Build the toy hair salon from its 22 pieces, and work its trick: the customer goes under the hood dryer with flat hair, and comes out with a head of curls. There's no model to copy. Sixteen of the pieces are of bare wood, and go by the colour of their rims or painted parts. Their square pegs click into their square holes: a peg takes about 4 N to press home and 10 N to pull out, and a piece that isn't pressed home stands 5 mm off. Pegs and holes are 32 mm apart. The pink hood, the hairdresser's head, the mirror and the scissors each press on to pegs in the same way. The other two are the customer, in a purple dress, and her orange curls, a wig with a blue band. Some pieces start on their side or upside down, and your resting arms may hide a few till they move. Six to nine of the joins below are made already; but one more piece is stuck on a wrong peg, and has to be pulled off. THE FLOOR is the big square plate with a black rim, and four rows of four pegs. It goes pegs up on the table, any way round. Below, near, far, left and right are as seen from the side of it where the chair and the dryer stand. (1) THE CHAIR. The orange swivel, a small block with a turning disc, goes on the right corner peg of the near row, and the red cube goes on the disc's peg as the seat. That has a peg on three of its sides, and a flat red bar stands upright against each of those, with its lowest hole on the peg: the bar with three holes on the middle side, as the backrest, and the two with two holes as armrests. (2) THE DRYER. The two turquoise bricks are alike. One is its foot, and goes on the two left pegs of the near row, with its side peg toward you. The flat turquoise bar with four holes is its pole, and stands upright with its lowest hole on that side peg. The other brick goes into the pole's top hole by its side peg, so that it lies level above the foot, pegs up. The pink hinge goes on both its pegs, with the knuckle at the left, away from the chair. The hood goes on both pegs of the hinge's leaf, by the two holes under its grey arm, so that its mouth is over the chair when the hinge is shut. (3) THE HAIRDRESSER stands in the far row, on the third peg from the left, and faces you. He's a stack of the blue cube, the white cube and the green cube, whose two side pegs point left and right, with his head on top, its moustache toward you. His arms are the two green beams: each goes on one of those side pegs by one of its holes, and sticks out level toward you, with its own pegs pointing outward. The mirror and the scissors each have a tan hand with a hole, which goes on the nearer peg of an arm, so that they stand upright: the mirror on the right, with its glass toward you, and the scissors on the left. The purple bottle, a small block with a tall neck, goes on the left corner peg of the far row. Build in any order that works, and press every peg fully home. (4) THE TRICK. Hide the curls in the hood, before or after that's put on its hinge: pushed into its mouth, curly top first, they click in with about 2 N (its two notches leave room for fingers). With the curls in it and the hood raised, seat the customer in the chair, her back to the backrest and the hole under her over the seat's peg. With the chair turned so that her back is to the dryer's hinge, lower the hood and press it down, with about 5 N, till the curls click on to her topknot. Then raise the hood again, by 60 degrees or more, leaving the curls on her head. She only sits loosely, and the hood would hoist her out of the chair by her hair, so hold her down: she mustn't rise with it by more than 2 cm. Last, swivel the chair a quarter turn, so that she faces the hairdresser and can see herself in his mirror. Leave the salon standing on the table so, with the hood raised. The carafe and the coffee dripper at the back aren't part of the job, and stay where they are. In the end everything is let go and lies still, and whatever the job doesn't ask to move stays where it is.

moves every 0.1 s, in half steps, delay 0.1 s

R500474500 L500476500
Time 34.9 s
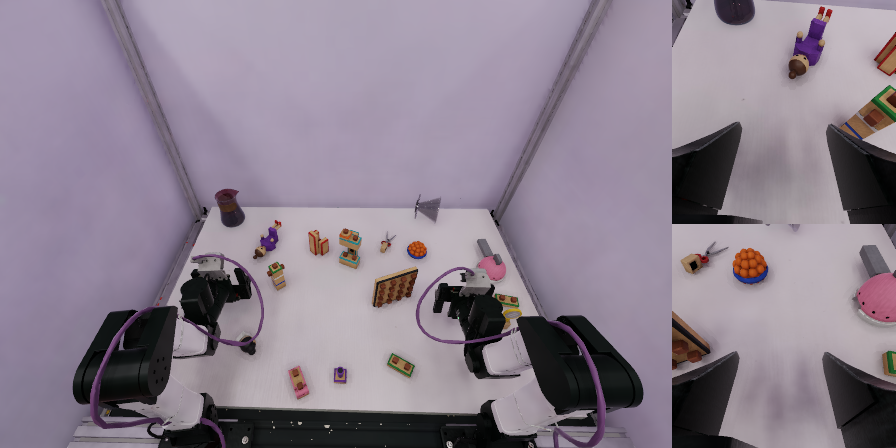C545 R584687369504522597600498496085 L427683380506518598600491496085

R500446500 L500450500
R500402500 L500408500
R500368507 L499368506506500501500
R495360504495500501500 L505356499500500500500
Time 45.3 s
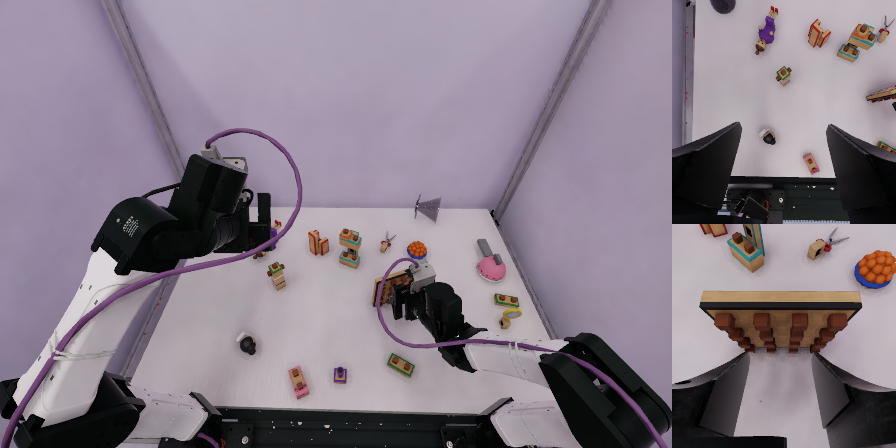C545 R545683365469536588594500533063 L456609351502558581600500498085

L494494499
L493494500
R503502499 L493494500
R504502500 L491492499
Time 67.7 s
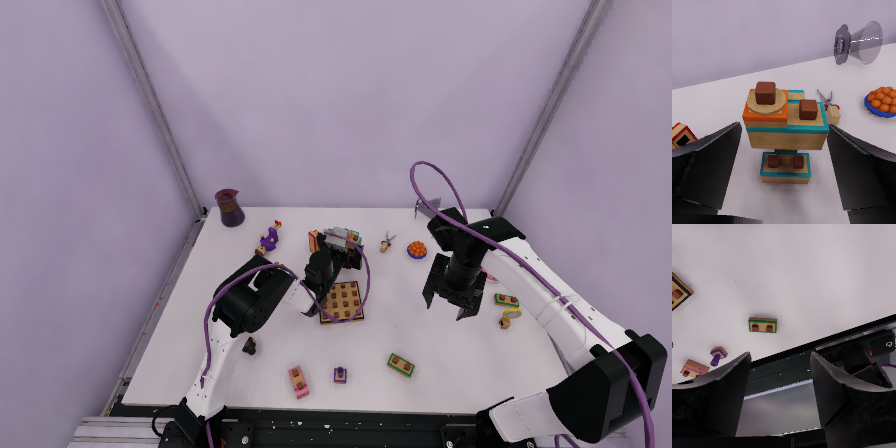C545 R563659338509598518589500454060 L512678409542490590591498458085

L501500498500500500460
L501500498500500500460
L501498498500500500460
L501498498500500500460
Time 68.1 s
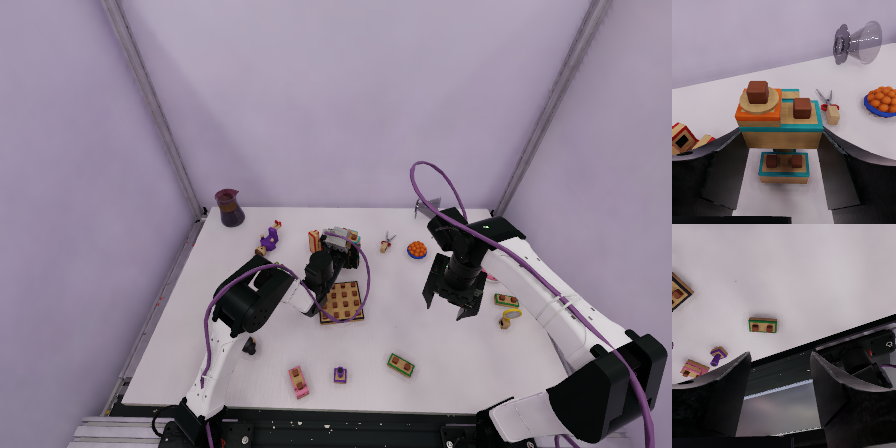C545 R563659338509598518589500454060 L512678409542491590590497458063

L501500498500500500460
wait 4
L498484499
L498468499
L507452483501510498490
L513436469502520497490
L531432435504544493490
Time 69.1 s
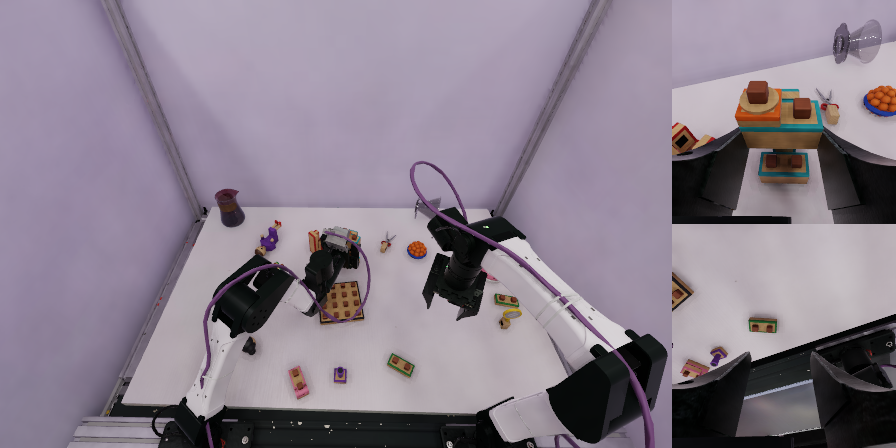C545 R563659338509598518589500454060 L512678408543492590590498457063

L543430405509562489490
L556430387512578486490
L561428378516586484490
L564426373517590482490
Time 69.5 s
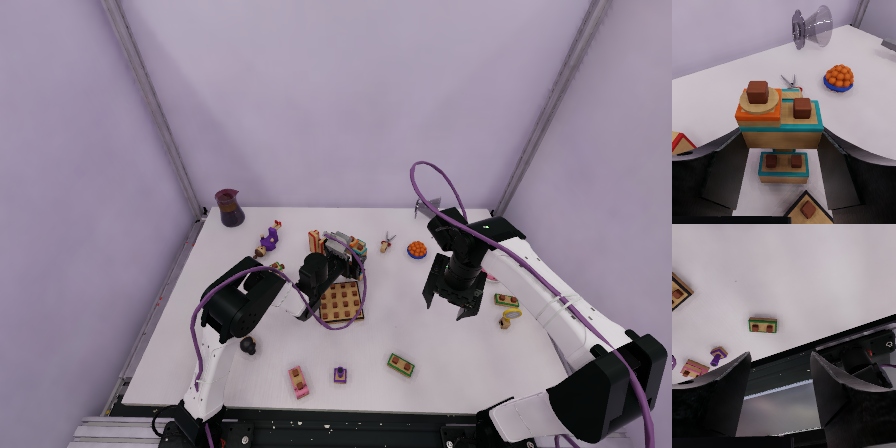C545 R563659338509598518589500454060 L518678397565496576576495435063

L563426366517592482490
L562426360519594483490
L559428357518594485490
L554432358520592486490
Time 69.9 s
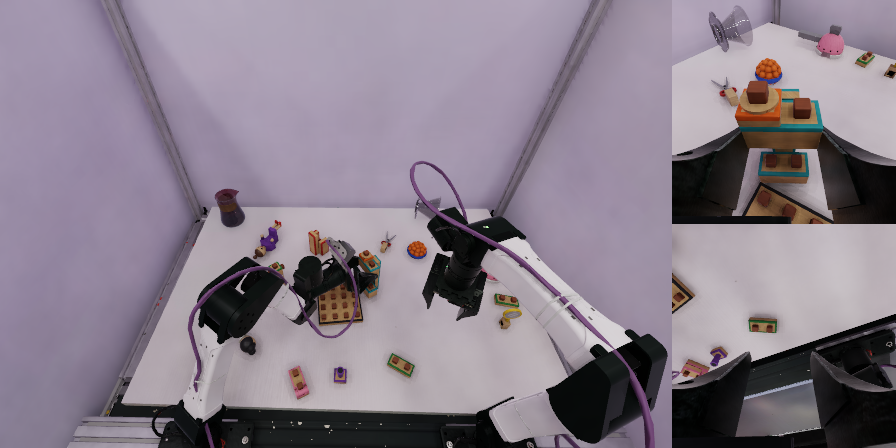C545 R563659338509598518589500454060 L527677380589492544544492410063

L553440360520590489490
L552446366519586490490
L549454374517582494490
L545472381515576497490
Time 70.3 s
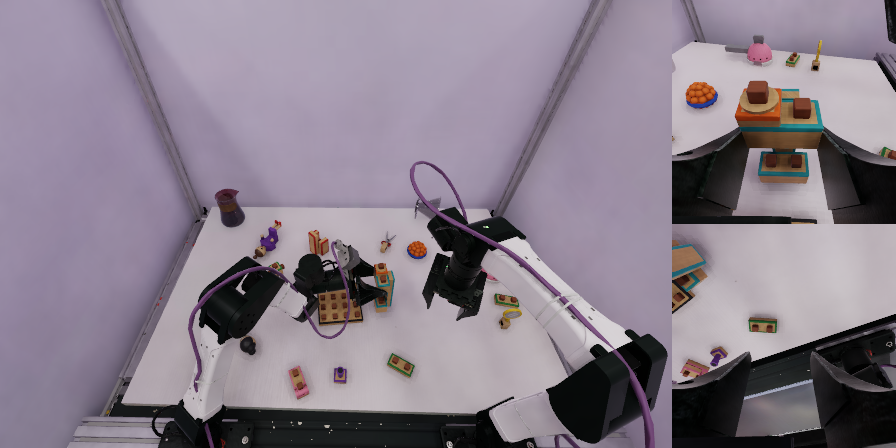C545 R563659338509598518589500454060 L535671364599487506505495400063

L538488390511570502490
L530494404510562503490
L525496413507556504490
L517510431504542505490
